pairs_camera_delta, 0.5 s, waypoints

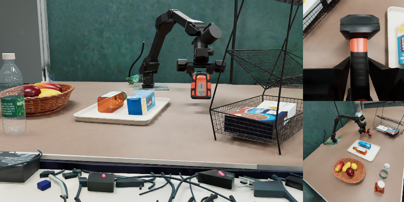R 187 -69 1210, -7 92 -38, -100 -4 9, 29. Camera 270, 0 -98 -20

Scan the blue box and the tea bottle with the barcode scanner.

position x=+6 y=+23 z=+7 rotation rx=+0.0 ry=-0.1 rz=-0.3 grip=-29
